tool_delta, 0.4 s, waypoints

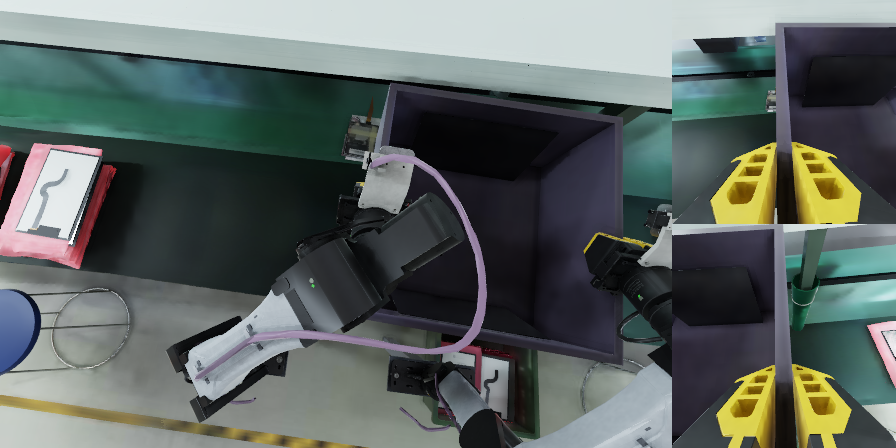R 405 480 88, 12 68 72, 99 1 -17, 12. L 60 466 164, 14 64 75, 98 0 -18, 12. Camera 857, 0 97 23, 100 1 0

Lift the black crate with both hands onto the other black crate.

R514500501505506500488 L509501500505506501488
